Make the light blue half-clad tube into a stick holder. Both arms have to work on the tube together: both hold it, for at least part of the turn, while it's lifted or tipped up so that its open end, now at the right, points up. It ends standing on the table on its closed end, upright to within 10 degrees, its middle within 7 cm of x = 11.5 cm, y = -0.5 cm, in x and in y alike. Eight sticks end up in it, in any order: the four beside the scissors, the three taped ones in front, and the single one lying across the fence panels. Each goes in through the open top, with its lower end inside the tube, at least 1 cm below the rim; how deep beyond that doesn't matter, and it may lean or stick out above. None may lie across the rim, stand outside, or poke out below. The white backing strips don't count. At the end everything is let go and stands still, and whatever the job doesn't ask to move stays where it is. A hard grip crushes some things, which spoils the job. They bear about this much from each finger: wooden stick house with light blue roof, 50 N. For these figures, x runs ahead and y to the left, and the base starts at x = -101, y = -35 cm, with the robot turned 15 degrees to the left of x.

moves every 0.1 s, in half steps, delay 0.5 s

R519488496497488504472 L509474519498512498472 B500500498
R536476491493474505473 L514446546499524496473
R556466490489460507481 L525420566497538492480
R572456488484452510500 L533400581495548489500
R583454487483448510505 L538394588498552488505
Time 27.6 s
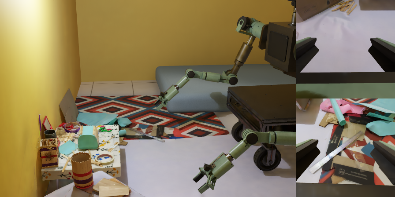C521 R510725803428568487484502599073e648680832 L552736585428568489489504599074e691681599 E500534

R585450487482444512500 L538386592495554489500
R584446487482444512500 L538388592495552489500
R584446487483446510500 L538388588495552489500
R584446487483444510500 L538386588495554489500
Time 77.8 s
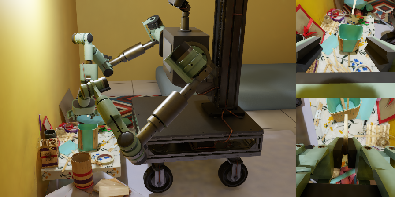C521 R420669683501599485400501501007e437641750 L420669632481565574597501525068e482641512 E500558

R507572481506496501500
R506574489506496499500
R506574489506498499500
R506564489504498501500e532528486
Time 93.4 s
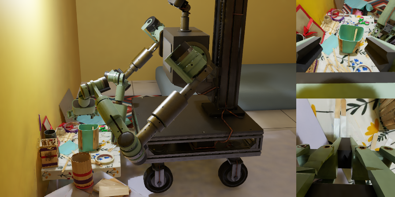C521 R452720668487596476406496535000e462669760 L420669632481565574597501525068e482641512 E500558

R500508500
R500506502
R500506502
R500508500
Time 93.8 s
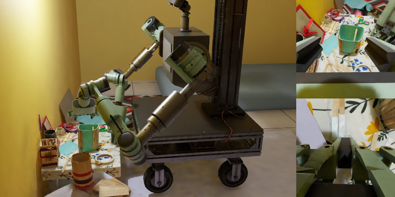C521 R452721668486596476406495535000e462669759 L420669632481565574597501525068e482641512 E500558

R500500500
R500500500
R502502502
R500498502
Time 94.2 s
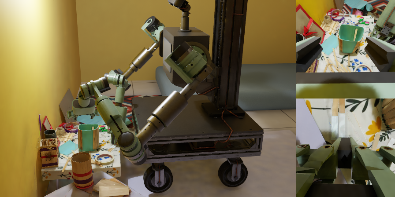C521 R452722668487596476406496535000e462669759 L420669632481565574597501525068e482641512 E500558

R500496502
R500496502
hold
R500502502
R499502504
R498500498
R495500489
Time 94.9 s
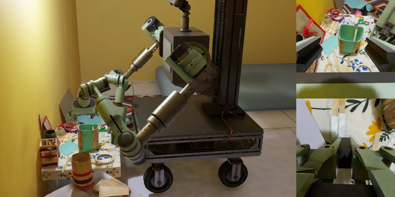C521 R452722668486596476406495535000e462669759 L420669632481565574597501525068e482641512 E500558

R492502483
R491502477
R491500475
R489500474
R491500479
R494500485
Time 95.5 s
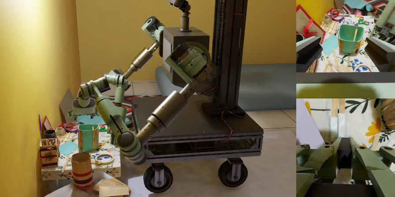C521 R451722666487596477406496535000e461669757 L420669632481565574597501525068e482641512 E500558

R497486494
R500472498
R512482514512502500524
R523496525524504501524
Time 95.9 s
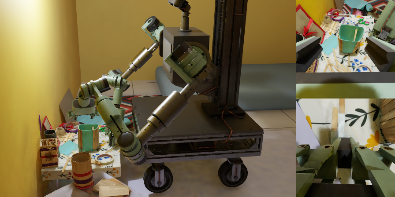C521 R449722661487596477406496535000e460667753 L420669632481565574597501525068e482641512 E500558

R532500532530506504520
R537502537534506504505
R531500528526504503500
R521498521518502502500
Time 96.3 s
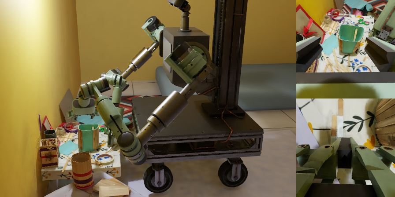C521 R450719662486598483407493536011e460666747 L420669632481565574597501525068e482641512 E500558

R511500510510502501500
hold
hold
hold
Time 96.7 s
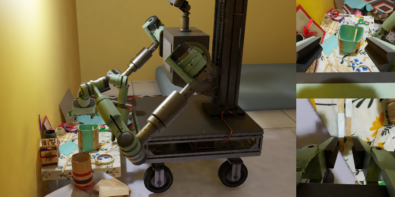C521 R458719669484599504408484537023e461663738 L420669632481565574597501525068e482641512 E500558

hold
R500504500500498500506
R502506498500498500506
R504508499500500500505
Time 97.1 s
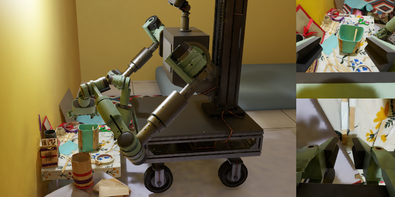C521 R458719670483598507409482537023e462663735 L420669632481565574597501525068e482641512 E500558

R504508499
R504508499500498500500
R502508498
R502508498
R502506498
R502508500
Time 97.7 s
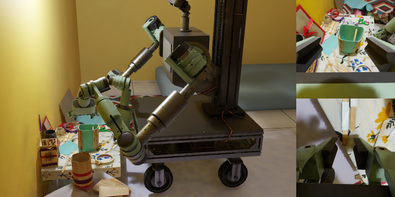C521 R459721670483598507409482536027e463663735 L420669632481565574597501525068e482641512 E500558

R500508500
R500506500
R500508500
R500508500e492496503
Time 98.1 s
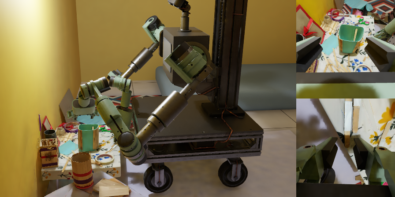C521 R459722669483598507409482536027e463664736 L420669632481565574597501525068e482641512 E500558

R500506500e492496503
R500506500
R500506500
R500506500
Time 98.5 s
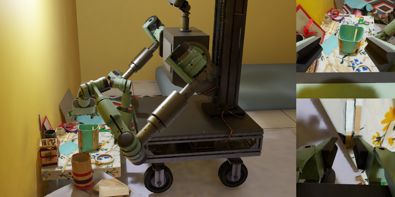C521 R459724669483598507408482536027e463664736 L420669632481565574597501525068e482641512 E500558

R500500500
R500500500
R500502502
R500498500
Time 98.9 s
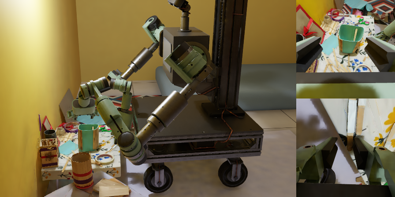C521 R459724669483598506408482536028e463664736 L420669632481565574597501525068e482641512 E500558

R502496500
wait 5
R507500495499510496494
R513498490497522494494
R515498490499526496488
R513498492500526498492
R507498495500514500486
R504500499500502500491
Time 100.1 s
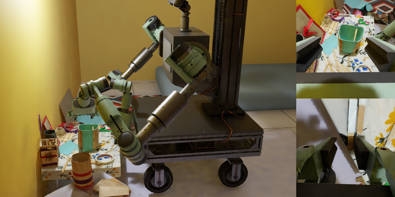C521 R460724668485599507410483541026e464664735 L420669632481565574597501525068e482641512 E500558

R502500498
hold
hold
hold
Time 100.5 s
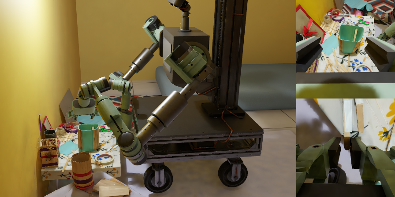C521 R461724667487599509417484554011e466664733 L420669632481565574597501525068e482641512 E500558

R502484498
R502468498
R500480500
R500494500e490494503
Re492496503
hold
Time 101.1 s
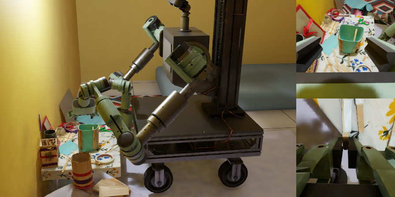C521 R462723667487599509417484554008e466664732 L420669632481565574597501525068e482641512 E500558

hold
hold
R499466492498502498500
R498432486499506494500
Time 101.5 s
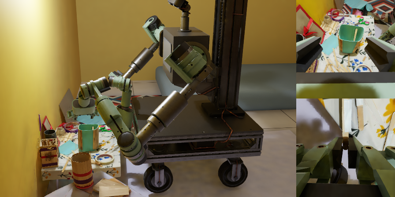C521 R463720667488599509417485554008e465663731 L420669632481565574597501525068e482641512 E500558

R494426481496526481500
R497430475494544469500
R499434474494548467500
R499438474495548465500
R499442474495546465500
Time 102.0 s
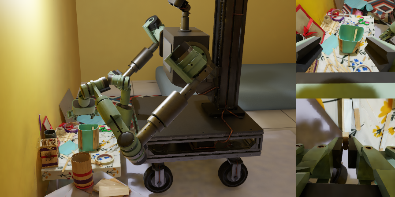C521 R462711665492599508420489558008e463660728 L420669632481565574597501525068e482641512 E500558

R497442473492548467500
R497440475492548467500
R497440475495546465500
R497442473495546465500
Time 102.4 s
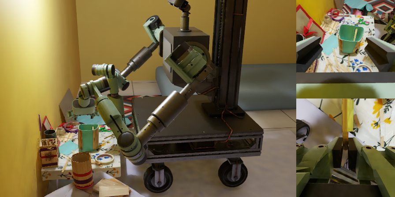C521 R461699660516599503442507581008e461655723 L420669632481565574597501525068e482641512 E500558

R497440473492548467500e489498511
R489442476492548467500e487502519
R480448481493546465500
R450460493493548465500
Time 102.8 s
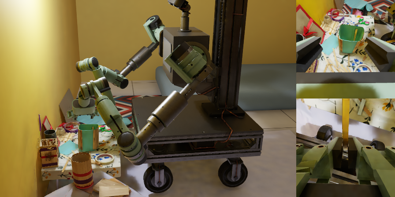C521 R461686655540591487480522595008e460652721 L420669632481565574597501525068e482641512 E500558

R425474506494548467500
R405480514494548467500
R397482517493548465500e469504554
R409504514494544469500e479512554
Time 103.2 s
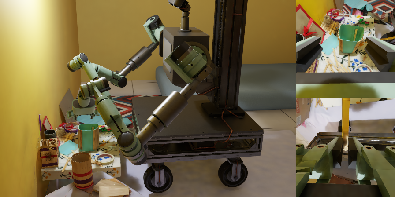C521 R457672650555575463527526593008e458651724 L420669632481565574597501525068e482641512 E500558

R424520512495540473500
R446544511497532477500
R465564507496526481500
R471572506496524483500
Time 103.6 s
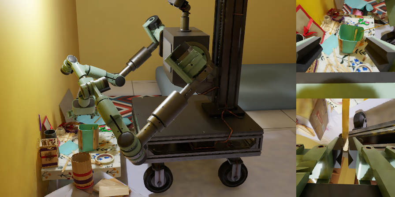C521 R440669652555560442560519577008e456653730 L420669632481565574597501525068e482641512 E500558

R475572507498522484500
R481564506498520486500
R483556504498518488500
R492530503499510492510
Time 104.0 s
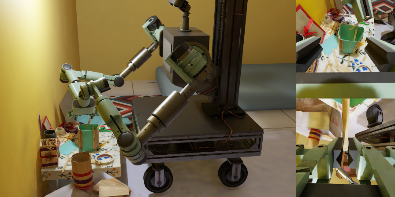C521 R427677654548549427580509559008e456657739 L420669632481565574597501525068e482641512 E500558

R498508502500502498510
R500500500500500500508
hold
hold
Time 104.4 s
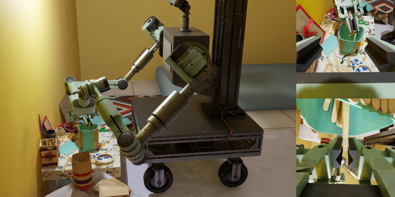C521 R422691655541543420589501546008e460662743 L420669632481565574597501525068e482641512 E500558

hold
hold
hold
hold
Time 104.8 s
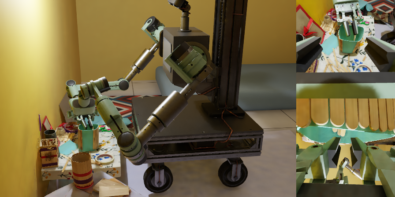C521 R422693655540543419590500544017e461663744 L420669632481565574597501525068e482641512 E500558

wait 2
R502466500499496504500
R502434500499494506500
R516454502499476522500
R530486504499458540500
R529500506498452544500
R531506506498452544500
R531508506498452544500
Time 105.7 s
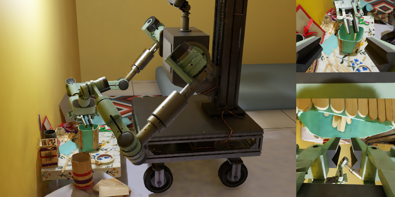C521 R423685656542544421587505549017e459661742 L420669632481565574597501525068e482641512 E500558

R531508506500452542500
R529508506500452544500
R529510506498452544500
R531510506498452544500
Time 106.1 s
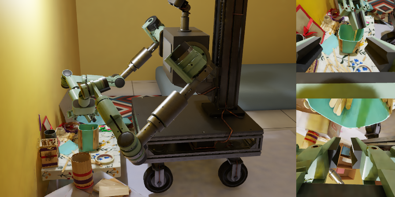C521 R430685656551558437558531576017e454657740 L420669632481565574597501525068e482641512 E500558

R531508506498452544500
R530508504498452544500
R530510504498452544500
R531510506498452544500
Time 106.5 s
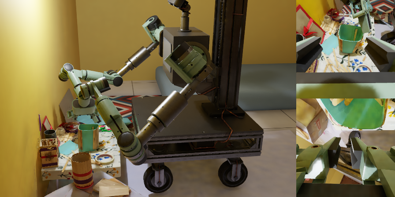C521 R437687658548575455513544589017e452655738 L420669632481565574597501525068e482641512 E500558

R529510506498452544500
R529510506498452544500
R530508504498452546500
R524536503498452544500
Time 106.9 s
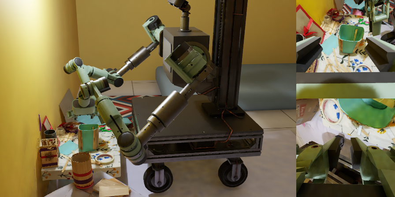C521 R442688659536588468471543585017e453655736 L420669632481565574597501525068e482641512 E500558

R518568502498454544500
R504600503500464534500
R494622501499474524500
R492598503500484516500
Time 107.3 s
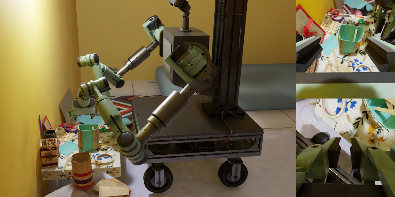C521 R450691659511597476425524562017e455659739 L420669632481565574597501525068e482641512 E500558

R497568506501488510500
R500532502499494506500
R500508502
hold
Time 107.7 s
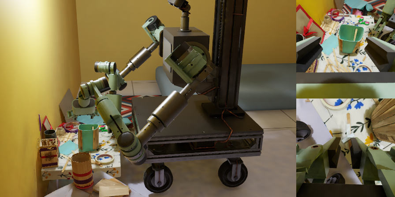C521 R451709659495597476409505541017e458663746 L420669632481565574597501525068e482641512 E500558

hold
hold
R498502498500500500483
R498506498500500500483
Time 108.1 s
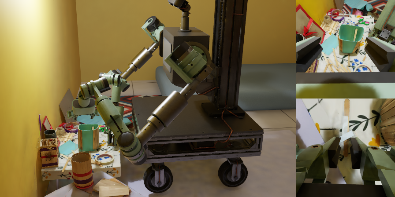C521 R451719660491597476407501536017e461667752 L420669632481565574597501525068e482641512 E500558

R499508496500500500491
R499508496
R498506498
R498508500
R498508500
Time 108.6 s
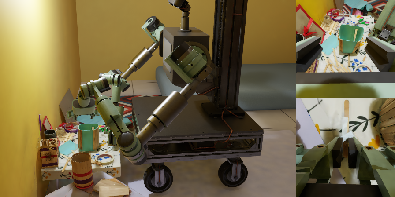C521 R450719660491596475407501537000e461667752 L420669632481565574597501525068e482641512 E500558

R500506500
R502506500
R500508500
R500506500
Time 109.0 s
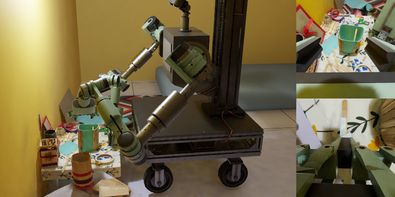C521 R449721659491596475407501537000e461667752 L420669632481565574597501525068e482641512 E500558

R500506500
R500508500
R500500500
R500500500
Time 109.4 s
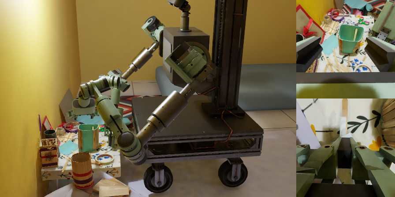C521 R449722659491596475407501537000e461668752 L420669632481565574597501525068e482641512 E500558

R500502502
R500498502
R502496502
R502496502
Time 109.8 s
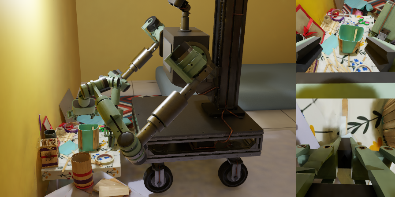C521 R449722659491596475407501537000e461668752 L420669632481565574597501524068e482641512 E500558

hold
R500502500
R500504498
R504502501500504500500
R510500503500510500500
R517500508500516500500
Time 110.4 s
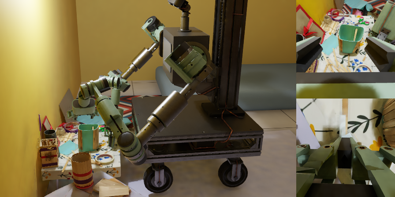C521 R450722659491596475407501537000e462668752 L420669632481565574597501524068e482641512 E500558

R523500511500520500500
R525500511500522500500
R527502510500522500500
R521502509500516500500
R513500506500512500500
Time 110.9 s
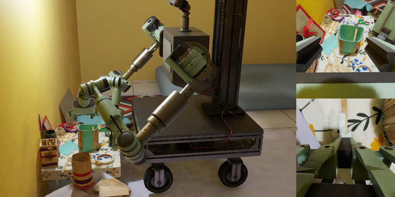C521 R452722660488596476411501546000e464669752 L420669632481565574597501524068e482641512 E500558

R508486503500506500500
R502472500
R503484506512500498524
R507498511523502497524
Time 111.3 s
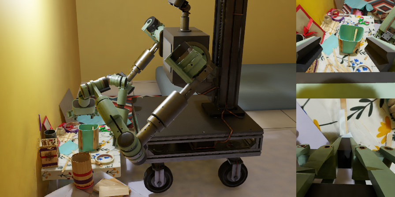C521 R456722662485596478418501557000e468672751 L420669632481565574597501525068e482641512 E500558

R511500511529502498521
R512502516535500497505e481462427
R509500511529500498500e482466441
R505498507520500499500
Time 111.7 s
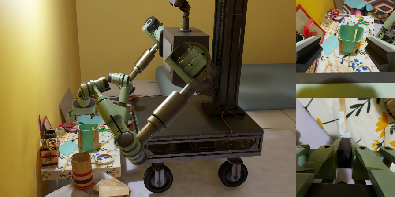C521 R457719664486598484420498560011e468670745 L420669632481565574597501524068e482641512 E500558

R502498502508500499500
hold
hold
hold
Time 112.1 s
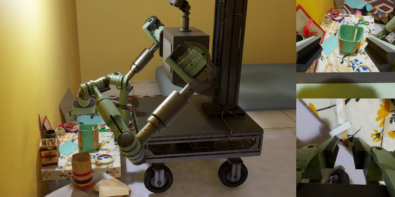C521 R459719666487599504420487559023e466665735 L420669632481565574597501525068e482641512 E500558

hold
R502504498500500500515
R503508496500500500515
R503508496500498500511
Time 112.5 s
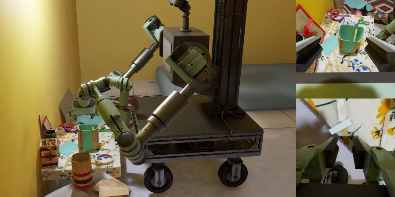C521 R460719667488599508420485558023e466663731 L420669632481565574597501525068e482641512 E500558

R503506496
R503506496
R501506496
R501508496e490494499
R503508496e490494499
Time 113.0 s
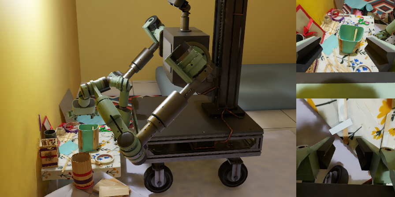C521 R460720667488599508420485558037e466663731 L420669632481565574597501525068e482641512 E500558

R503506494
R501506496
R500506500
R500506500
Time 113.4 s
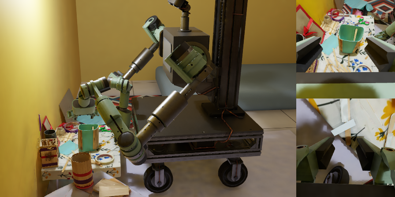C521 R461722665488599508419485557037e466663731 L420669632481565574597501525068e482641512 E500558

R500506500
R500508500
R500506500
R500506500
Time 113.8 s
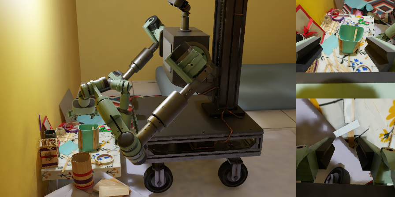C521 R461723665488599508419486557037e465663731 L420669632481565574597501525068e482641512 E500558

R500508500e490496503
R500506500e488494500
R500500500
hold
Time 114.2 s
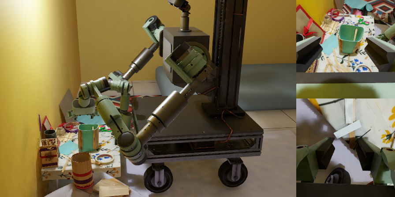C521 R461725665488599508419486558037e465663731 L420669632481565574597501525068e482641512 E500558

hold
R500498500
R500496500
hold
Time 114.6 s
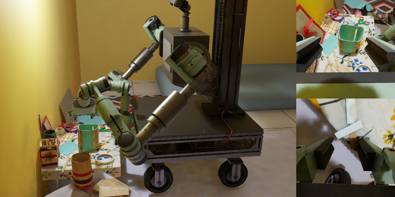C521 R461725665488599508419485558039e464662731 L420669632481565574597501525068e482641512 E500558

R504498497500504500493
R509496493500508500493
R509496495500508500490
R506496497500506500494
R504496497500508500490
R504498497500508500494
R504498497500508500490
R504496497500508500494
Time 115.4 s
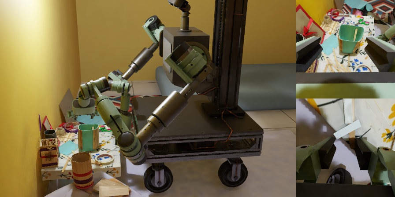C521 R462724664488599509422485561031e465662730 L420669632481565574597501525068e482641512 E500558

R502498498500504500487
R500500498500500500492
hold
hold
